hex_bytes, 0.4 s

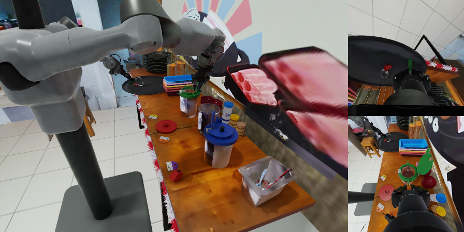R 117 378 875, -13 87 47, 96 0 26, 19. L -383 565 1526, 45 74 50, -67 -9 74, 14. Camera 590, 0 53 85, 100 1 0

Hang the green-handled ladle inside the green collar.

800800800800800800C6373281471A8017FC7FFFFF
